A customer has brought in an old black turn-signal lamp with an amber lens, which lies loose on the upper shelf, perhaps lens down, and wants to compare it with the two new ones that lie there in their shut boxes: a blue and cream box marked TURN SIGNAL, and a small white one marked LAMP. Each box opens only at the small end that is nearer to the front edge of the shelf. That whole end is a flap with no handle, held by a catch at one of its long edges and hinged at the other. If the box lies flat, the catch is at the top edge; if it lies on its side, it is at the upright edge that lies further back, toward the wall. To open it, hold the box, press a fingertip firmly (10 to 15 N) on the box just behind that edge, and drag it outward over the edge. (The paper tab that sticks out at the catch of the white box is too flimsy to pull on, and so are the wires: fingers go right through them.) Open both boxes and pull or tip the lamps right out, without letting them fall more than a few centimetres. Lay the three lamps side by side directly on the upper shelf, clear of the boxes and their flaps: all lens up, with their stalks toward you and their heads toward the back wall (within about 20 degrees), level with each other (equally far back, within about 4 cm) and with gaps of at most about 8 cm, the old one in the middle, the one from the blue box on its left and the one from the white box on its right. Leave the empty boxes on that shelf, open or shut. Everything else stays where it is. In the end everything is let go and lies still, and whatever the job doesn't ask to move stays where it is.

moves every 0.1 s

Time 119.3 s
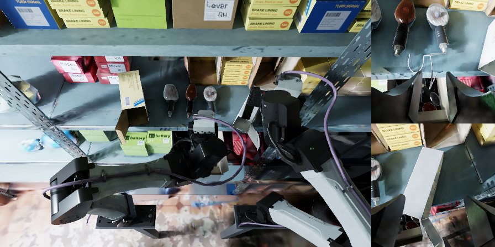C558 R564635350521537590597502476086 L520658345513518597599487489036

R501508498497499498500 L487464487505500497500
R501504499 L489467488505500497500
R501502500 L490466487505501496500
L490464488505501494500
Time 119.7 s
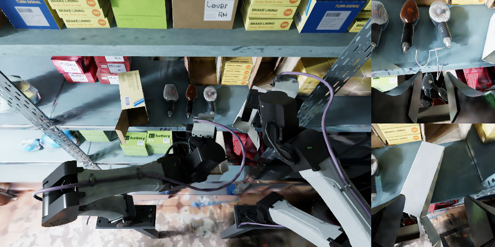C558 R564637350521539590597500477086 L517657342515519597599496486036

L491465491505500492500
L492466492505499492500
L493467492505499491500
L493466492505499491500
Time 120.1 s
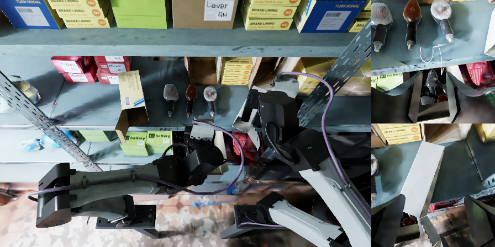C558 R564637350521539590597499477086 L515656339516520597599500484036

L493465493505499490500
L494465496505499489500
L496466498505498488500
L498466499505498487500
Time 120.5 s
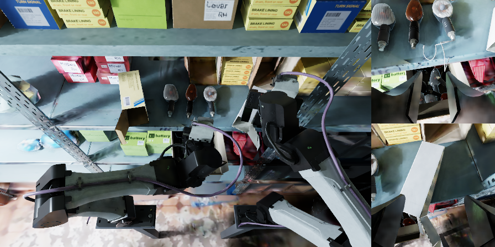C558 R564637350521539590597499477086 L514655338516521596598503483036

L499467499505498486500
L500466499505498486500
L500466499505498485500
L500468500505498486500
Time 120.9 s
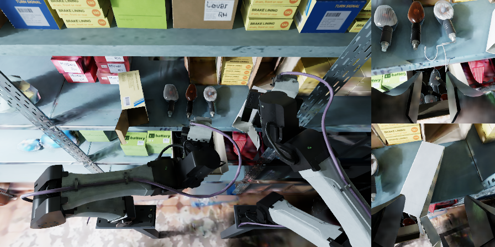C558 R564637350521539590597499477086 L513653337516519597599501483036

L502473501504498488500
L504481502503499491500
L504490501501500494500
L503497500
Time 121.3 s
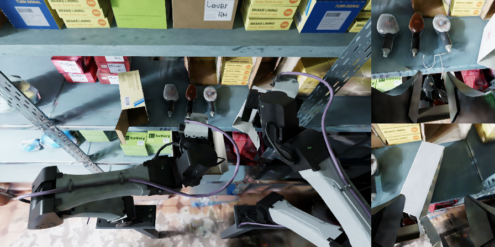C558 R564637350521539590597499477086 L513647338516515598599493485036

hold
hold
hold
hold
hold
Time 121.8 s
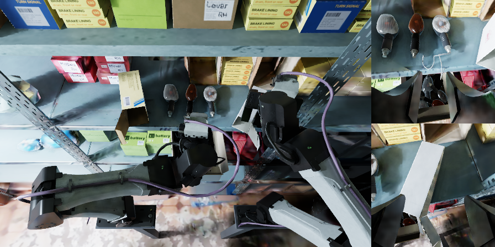C558 R564637350521539590597499477086 L513647338516514598599492485036

hold
hold
hold
hold
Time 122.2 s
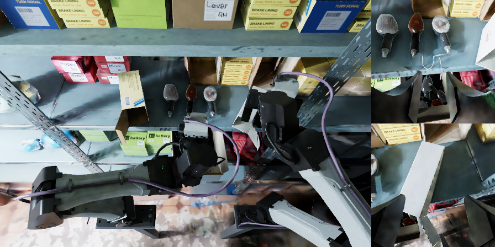C558 R564637350521539590597499477086 L513647338516514598598491485036

hold
hold
hold
hold
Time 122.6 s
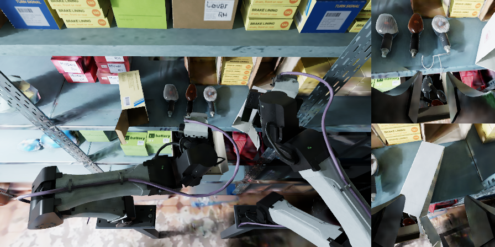C558 R564637350521539590597499477086 L513647338516514598598491485036

hold
hold
hold
hold
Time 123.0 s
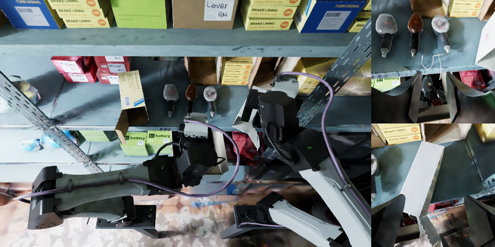C558 R564637350521539590597499477086 L513647338517514598598491485036

done
